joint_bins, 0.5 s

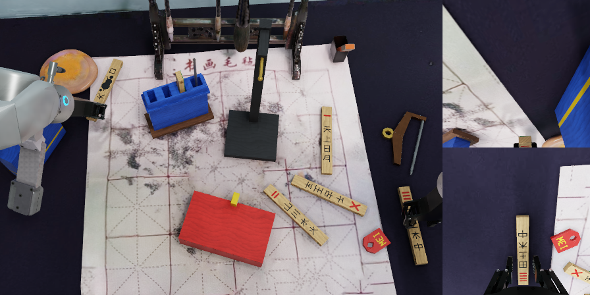R joints 92 57 -118 -100 -28 -41 55, 367 -278 34, -1 0 -100, -1 100 0, 28. L joints -92 35 125 -64 67 -30 -5, 606 248 35, 45 -17 -88, 33 94 -1, 17. Camera 164 52 808, 41 -3 -91, -6 -100 0

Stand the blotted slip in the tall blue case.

128 128 128 128 128 128 128 103 124 122 107 151 53 83 100 0
